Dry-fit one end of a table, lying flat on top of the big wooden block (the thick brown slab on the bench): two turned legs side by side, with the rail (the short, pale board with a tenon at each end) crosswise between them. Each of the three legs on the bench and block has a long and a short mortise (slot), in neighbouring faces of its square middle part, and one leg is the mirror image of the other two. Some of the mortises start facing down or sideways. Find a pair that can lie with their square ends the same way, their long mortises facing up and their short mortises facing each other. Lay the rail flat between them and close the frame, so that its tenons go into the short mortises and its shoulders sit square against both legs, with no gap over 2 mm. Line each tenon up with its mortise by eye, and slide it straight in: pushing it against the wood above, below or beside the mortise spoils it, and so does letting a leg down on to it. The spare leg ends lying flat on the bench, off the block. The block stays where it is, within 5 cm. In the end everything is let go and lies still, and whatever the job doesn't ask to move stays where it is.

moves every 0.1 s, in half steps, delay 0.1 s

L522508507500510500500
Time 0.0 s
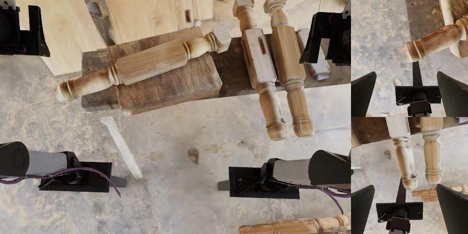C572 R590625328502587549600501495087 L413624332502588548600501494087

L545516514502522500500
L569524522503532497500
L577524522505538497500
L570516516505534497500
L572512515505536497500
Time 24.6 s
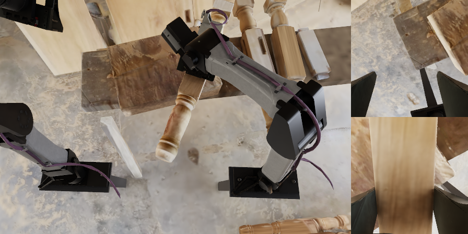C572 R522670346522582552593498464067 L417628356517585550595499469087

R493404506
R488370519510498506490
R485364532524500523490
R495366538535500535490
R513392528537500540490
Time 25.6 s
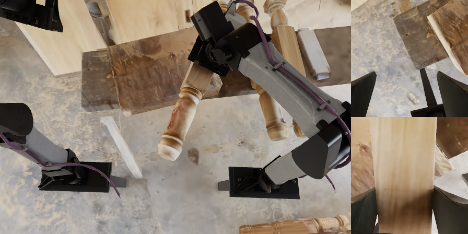C572 R525657345500584555590524464066 L417628356517585550595499469087

R505424503532494556490
R500418502535492559490
R499414502536492561490
R496410501536490563490
R492408502534490564490
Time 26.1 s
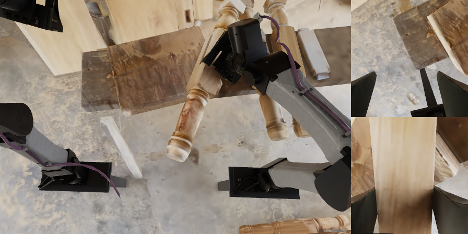C572 R531659344480575563579550466066 L417628356517585550595499469087

R488404501535490566490
R484402500535488568490
R481398496535486568490
R480400495532484556490
R478402493527484545490
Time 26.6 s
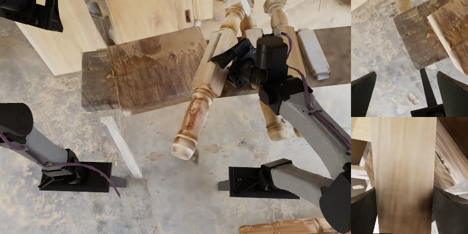C572 R536661345463558572559575470066 L417628356517585550595499469087

R476404496527482537490
R479402499529484534490
R482400500530484532490
R480398501529486528490
R476394502528486524490
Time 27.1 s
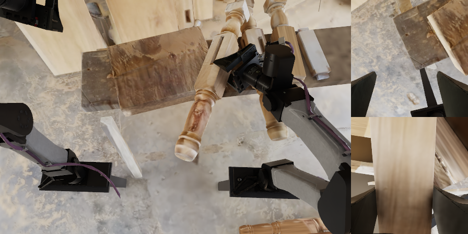C572 R538663344456552573549582471066 L417628356517585550595499469087

R474392502530484522490
R472390503530484522490
R474392504529486520490
R474392504529486520490
R476402504527486518490
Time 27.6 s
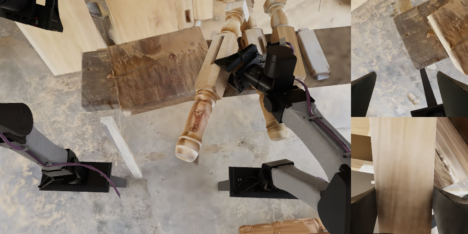C572 R538661343454549574546585473066 L417628356517585550595499469087

R480424503520488514490
R484450504510490508490
R491468506507494504490
R496478507
R499490506
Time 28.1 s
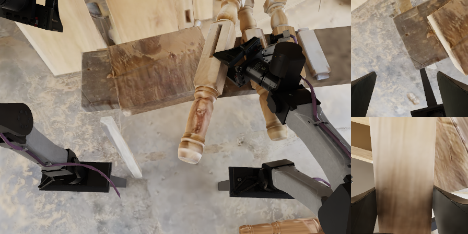C572 R535651343446538575541590484066 L417628356517585550595499469087

R501498506
R503500505
R503500505
R503500505
R501502504
R501502504
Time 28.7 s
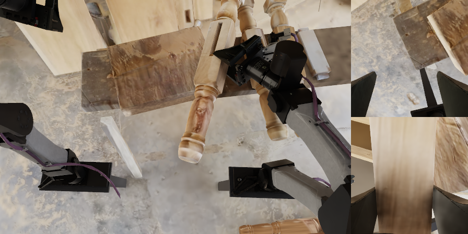C572 R535650344445537575541590486066 L417628356517585550595499469087

R503504503
R502506501
R500506502
R500504502
R500504502
R500504500
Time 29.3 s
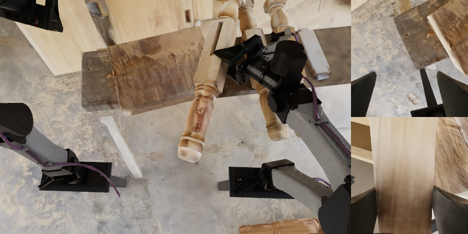C572 R535649344446537576541590486066 L417628356517585550595499469087

R500504500
hold
R500526500
R502550500
R505574495
R508602482487502497490
R510614473478500495490
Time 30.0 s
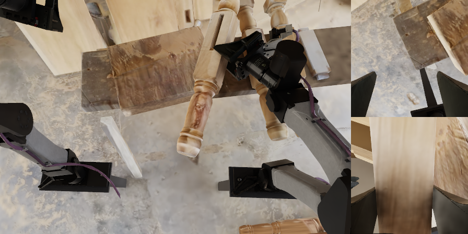C572 R535647347446529579540592493066 L417628356517585550595499469087

R507612471478500495490
R506592476485500497490
R507570480489500498490
R505564478489500497490
R504566476487500497490
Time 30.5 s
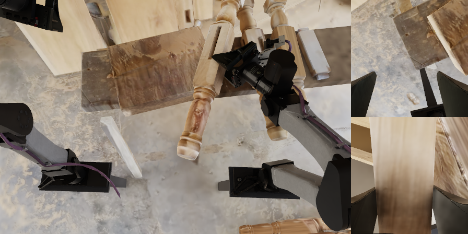C572 R535659347446533578540591490066 L417628356517585550595499469087

R504570476487500497490
R504572474487500497490
R504574472485500497490
R504572472485500497490
R504566472485500497490
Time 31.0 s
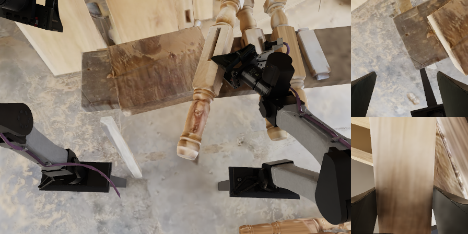C572 R535662347446532578540591490066 L417628356517585550595499469087

R504558472487500497490
R504552472487500497490
R504550472487500497490
R504550474487500497490
R504550474487500497490
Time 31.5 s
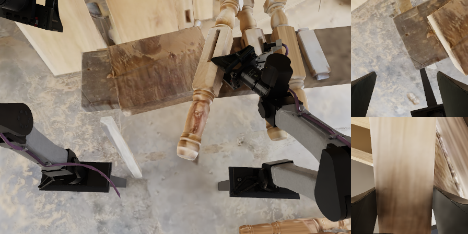C572 R536664347447533578540591489066 L417628356517585550595499469087

R504546476487500497490
R504532483491500498490
R502516491
R501512494
R501512494
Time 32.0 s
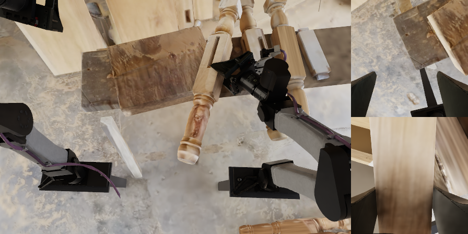C572 R536668345447536577541590486066 L417628356517585550595499469087

R501510494
R501510496
R501510496
R501510496
R501510496
R501508496
R501508496
R501508496
R501508496
R501508496
R501508496
R499508496
R499508496
R501506496
R501506498
R501506498
R499506496
R499506496
R500506498
R501506498
R501506498
R500504498
R500504498
R500504500
R500504500
R500504500
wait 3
R500504500498500500514
R500504500498500500510
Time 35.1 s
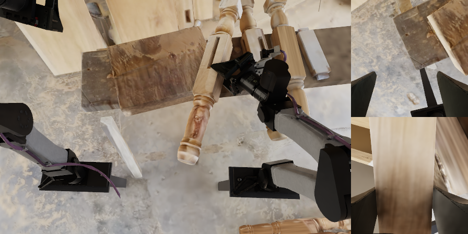C572 R536668344447536577541590486066 L417628356517585550595499469087

R500502500498500500509
R499494504
R500488508508500498500
R500488508508500498500
R500490508506500499511
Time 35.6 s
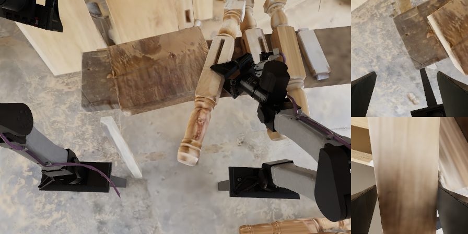C572 R536670343447538576540590483077 L417628356517585550595499469087

R500490508506500499511
R502492508505500497506
R503498505
R503498505
R503498505
R507498504499502486500
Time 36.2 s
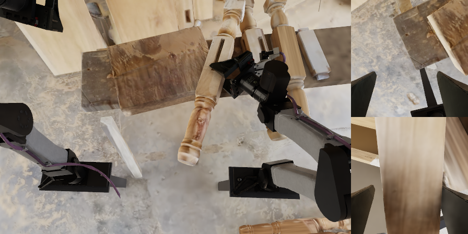C572 R536669343446537576539591484087 L417628356517585550595499469087

R509498504496500476500
R520498499497502472500
R528496497499502471500
R540496494501504477500
R550494492504502485500
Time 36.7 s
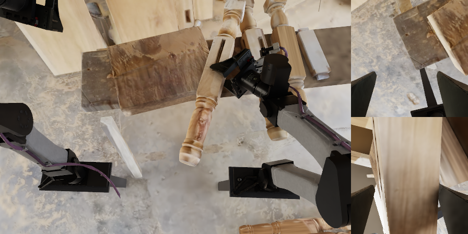C572 R538670342450548572551583480087 L417628356517585550595499469087

R551486492503502487500
R545472489503500487500
R532456486496496476500
R528440489496496466500
R535418510500494459500
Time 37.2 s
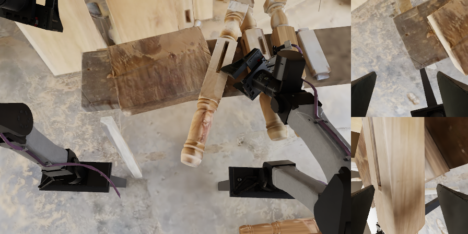C572 R547667339458558570562574475088 L417628356517585550595499469087

R544412528503494452500
R553420549502488450500
R559438564499484447500
R564472567497480447500
R570492567495478448500
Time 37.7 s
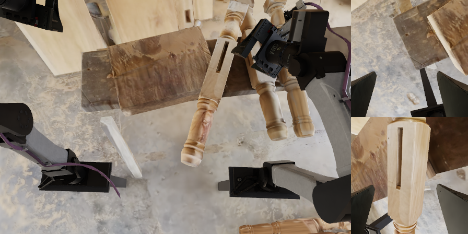C572 R554648347470569566582553481088 L417628356517585550595499469087

R572520561492476450500
R572534561490474451500
R555534538491480463500
R549544533492482467500
R551554531490482469500
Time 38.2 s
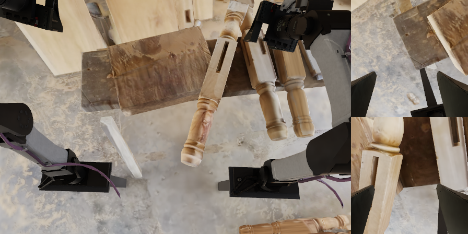C572 R566650359481578560596528494087 L417628356517585550595499469087

R551558533489482472500
R548572529487484472500
R541572523488486476500
R536566520491488480500
R533560517490490484500
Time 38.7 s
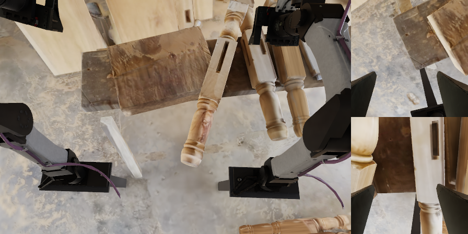C572 R573659365487583554599513504087 L417628356517585550595499469087

R527550510491494488500
R522546507491496490500
R518538506494496491500
R515536504492498494500
R515538503492500494500
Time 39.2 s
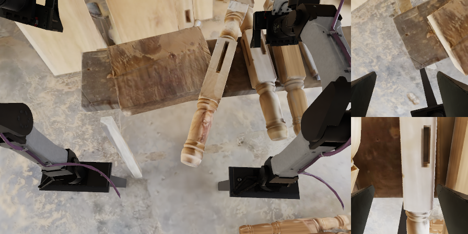C572 R577667369490585552599504512087 L417628356517585550595499469087

R515538503493500496500
R515534503493502496500
R516536500491502496500
R514536499491502496500
R510528498493502498500
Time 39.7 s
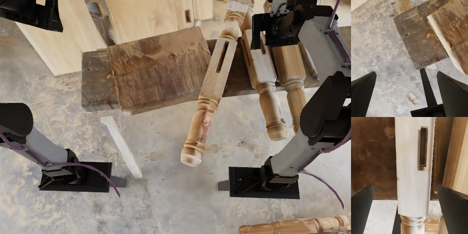C572 R578670370492586550599501514087 L417628356517585550595499469087

R508520498
R507518496496504499500
R507518496496506501500
R507518496494506501500
R504520493494504501500
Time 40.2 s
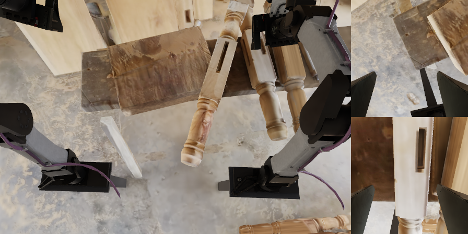C572 R579671371492586550599500515087 L417628356517585550595499469087

R502518493494504501500
R501512494
R501510494
R499508494
R499508494
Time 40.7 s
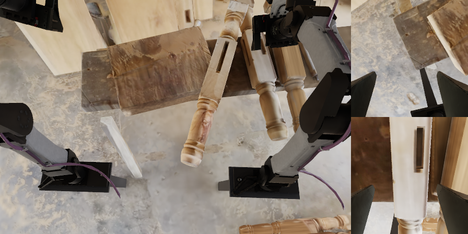C572 R579672371493587549599500514087 L417628356517585550595499469087

R499506494
R499506494
R499504496
hold
hold
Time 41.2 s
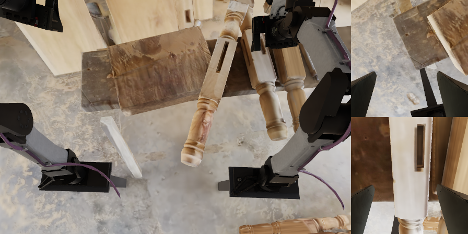C572 R579673370493587549599501513087 L417628356517585550595499469087

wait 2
R505526495
R510550491
R512560491
R509552496
R503530503
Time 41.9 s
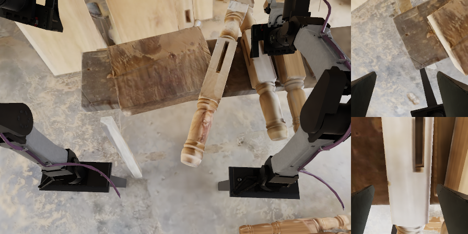C572 R581682368494588548599501511087 L417628356517585550595499469087

R501528504
R500526508
R501530506
R501522504
R501516506
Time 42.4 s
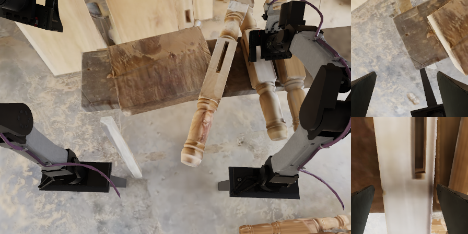C572 R581688368494588547599501511087 L417628356517585550595499469087

R500512510
R501512512
R500516510
R501516512
R500514510
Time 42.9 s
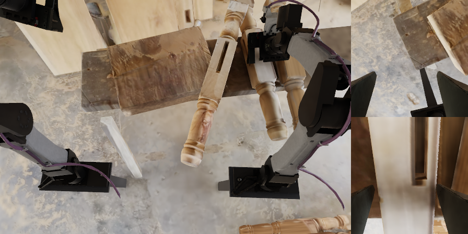C572 R581692369494588547599501511087 L417628356517585550595499469087

R500508508
R499502506
R499498506
R499498506
R499498506
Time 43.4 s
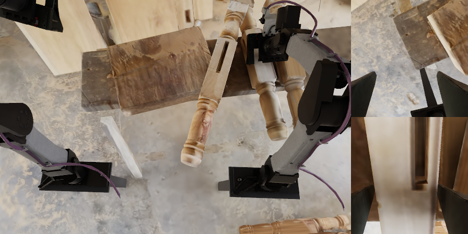C572 R581693369494588547599501511087 L417628356517585550595499469087

R501498506
hold
hold
hold
R500498502500500500460
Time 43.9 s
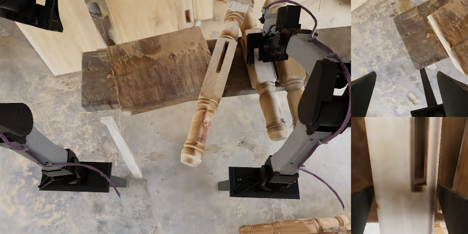C572 R581693370494588548599500512087 L417628356517585550595499469087

R499500502500500500460
R499498502500500500460
R500498502500502500460
R500498502500502500460
R500498502502500500460
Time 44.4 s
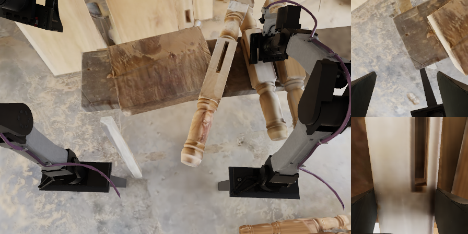C572 R581693370493588548599500513067 L417628356517585550595499469087

R507474502502504500490
R513452503500506500490
R518426506502510501490
R520402516507512502490
R518362533517518510490
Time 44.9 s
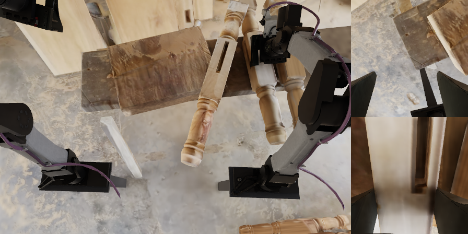C572 R582693366493591542599502512066 L417628356517585550595499469087

R513326544523524517490
R506340556532520513490
R498362566539514509490
R489344556537514516490
R488354544532510515490
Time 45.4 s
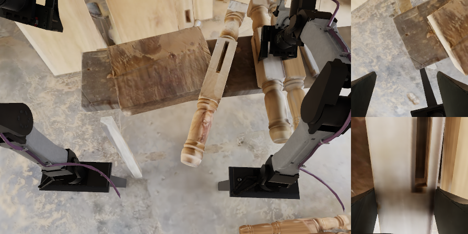C572 R586683365495593535600506499066 L417628356517585550595499469087

R487366546534508512490
R489342548537514518490
R489350540535512516490
R490364542536508514490
R482344546538516520490
